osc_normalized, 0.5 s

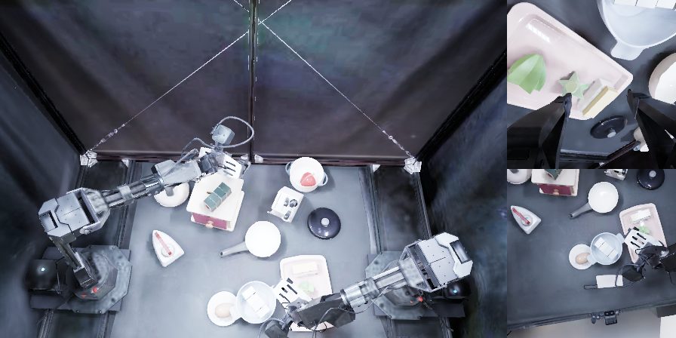R -45 -133 94, 35 5 -94, 61 74 27, 57. L 342 39 184, 54 -53 -66, 52 82 -24, 66. Camera -220 1 1242, 45 -1 -89, 2 -100 2

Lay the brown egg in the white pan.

[-0.049, 0.310, 0.032, -0.026, 0.186, -0.241, -0.70, 0.000, 0.000, 0.000, 0.000, 0.000, 0.000, -1.00]
